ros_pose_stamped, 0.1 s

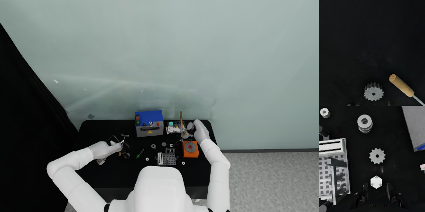R 566 -110 55, 3 50 -87, 100 -6 0, 39. L 454 261 58, 17 -19 -97, 74 67 0, 58. Camera -103 12 1194, 69 0 -73, 3 -100 2
right_pose: {position: {x: 0.5658, y: -0.1100, z: 0.0552}, orientation: {x: -0.703, y: -0.663, z: -0.187, w: 0.177}}
right_gripper: {position: 0.0385}
left_pose: {position: {x: 0.4541, y: 0.2612, z: 0.0578}, orientation: {x: 0.403, y: 0.906, z: -0.054, w: 0.119}}
left_gripper: {position: 0.0583}

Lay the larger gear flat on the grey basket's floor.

right_pose: {position: {x: 0.5662, y: -0.1091, z: 0.0566}, orientation: {x: -0.703, y: -0.663, z: -0.187, w: 0.177}}
right_gripper: {position: 0.0387}
left_pose: {position: {x: 0.4576, y: 0.2584, z: 0.0330}, orientation: {x: 0.404, y: 0.905, z: -0.054, w: 0.121}}
left_gripper: {position: 0.0581}
